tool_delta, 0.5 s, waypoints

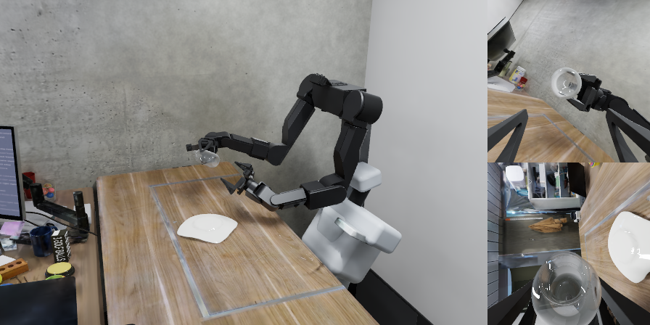R -177 617 1760, -19 13 -97, 6 99 12, 57. L -58 657 1685, -80 -43 42, 60 -53 60, 94. Camera 858, 0 34 94, 100 0 0

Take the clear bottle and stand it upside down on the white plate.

R492502499501501504495 L500500500500500499501
